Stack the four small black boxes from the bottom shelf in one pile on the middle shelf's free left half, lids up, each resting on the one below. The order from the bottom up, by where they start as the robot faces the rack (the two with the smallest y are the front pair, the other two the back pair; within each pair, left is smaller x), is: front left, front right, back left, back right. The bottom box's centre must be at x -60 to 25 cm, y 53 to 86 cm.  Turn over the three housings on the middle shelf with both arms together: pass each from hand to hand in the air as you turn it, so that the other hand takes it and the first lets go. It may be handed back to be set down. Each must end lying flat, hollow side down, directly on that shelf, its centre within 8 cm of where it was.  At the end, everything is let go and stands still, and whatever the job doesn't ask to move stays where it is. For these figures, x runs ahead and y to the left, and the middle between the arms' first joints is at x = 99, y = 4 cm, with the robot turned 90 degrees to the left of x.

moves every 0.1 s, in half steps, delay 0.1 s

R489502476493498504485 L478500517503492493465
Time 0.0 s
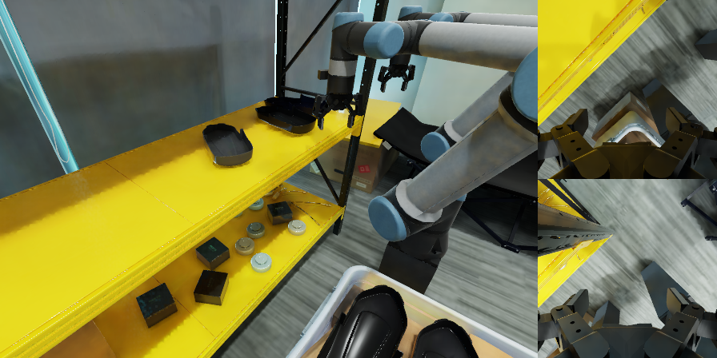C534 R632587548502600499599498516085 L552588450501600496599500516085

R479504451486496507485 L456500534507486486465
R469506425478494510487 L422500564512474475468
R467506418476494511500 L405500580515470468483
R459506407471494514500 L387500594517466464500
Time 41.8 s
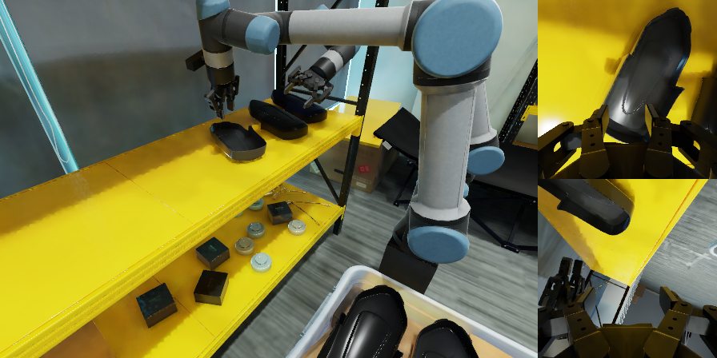C534 R520569462434544439575546452070 L466576454502594533552471580045

R482538459556462559500 L442534478540538473500
R485540460556462559500 L442534478541536475500
R484538458556464559500 L445532479540530478500
R484538458556466559500 L448530479539528479500
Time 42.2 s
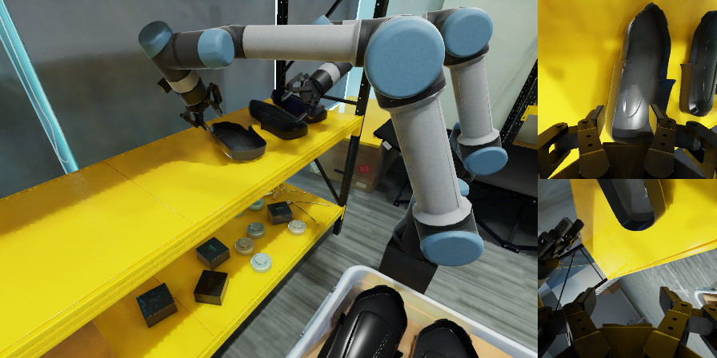C534 R516576454433541438554584497070 L455583450529579553562442552049

R482538459556466559500 L459524482531520484500
R482540459556466559500 L467520486524514489500
R484538458557466560500 L483514492511506495500
R486538457557466560500 L491508497505502497500
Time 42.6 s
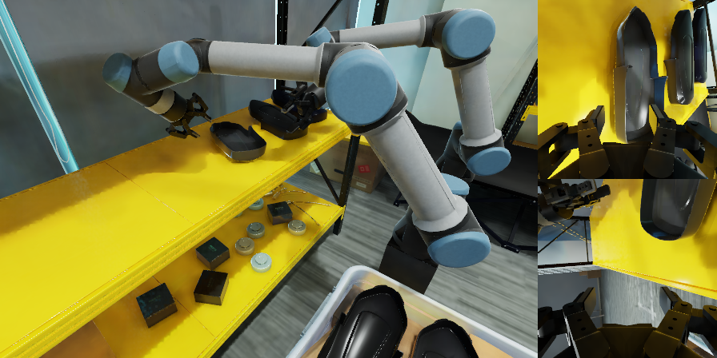C534 R513583447431537438516592537070 L449586447541567562562430535049

R488536460553468558500 L499504498
R487534463551470555500 L497504499
R490526471539478544500 L497504499
R493520476531484532500 L497504499
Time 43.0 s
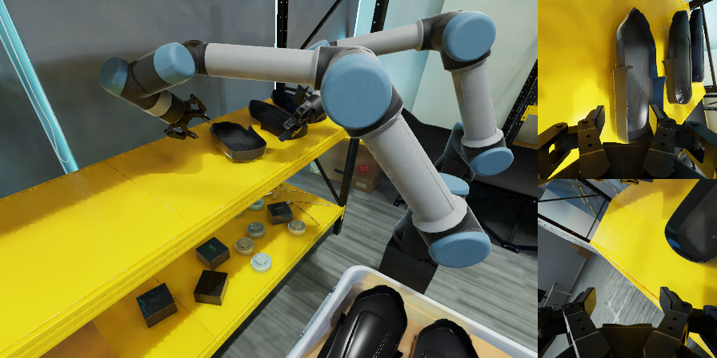C534 R510589441431533436477574563070 L449586447541567562562430535049

R498510487514492514500
R500506493506496506500
hold
hold
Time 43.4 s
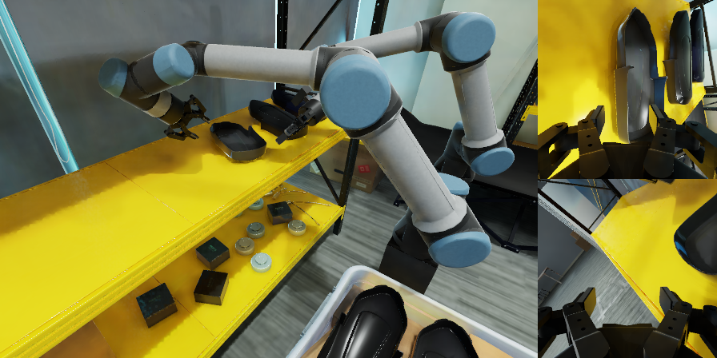C534 R510591439431533436470568567070 L449586447541567562561430536049

hold
hold
L513522520
L528542539
L546566565503500501500
